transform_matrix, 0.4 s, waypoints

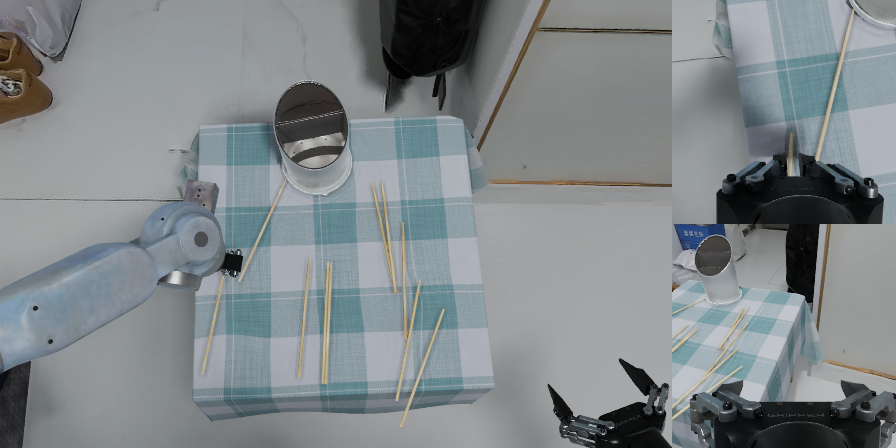R 302 -320 172, 77 24 -59, 29 -96 -1, 103. L 514 186 19, 17 -3 -99, -19 -98 0, 14. Camera 174 17 1129, 35 -1 -94, -4 -100 0
right matrix: 0.565 0.287 0.774 0.302 0.161 -0.958 0.238 -0.320 0.810 -0.010 -0.587 0.172; gripper: 0.103
left matrix: 0.968 -0.188 0.166 0.514 -0.185 -0.982 -0.029 0.186 0.169 -0.002 -0.986 0.019; gripper: 0.014

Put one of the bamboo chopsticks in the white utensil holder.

left matrix: 0.968 -0.187 0.168 0.514 -0.185 -0.982 -0.028 0.186 0.170 -0.004 -0.985 0.013
